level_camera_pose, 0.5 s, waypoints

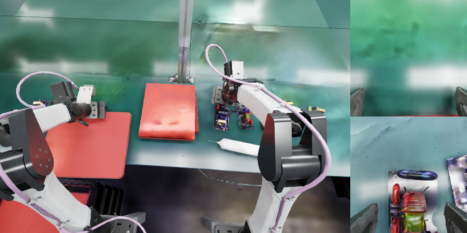R 211 652 401, 8 91 41, 98 0 -18, 65. L -349 680 372, 4 84 55, 100 -2 -4, 90. Camera 696, 0 90 44, 100 0 0
R553663350508591541598500482065 L413670343504584555600498496090

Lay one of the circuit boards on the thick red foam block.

R553663350508591541598500482064 L413669343503584555600498497090
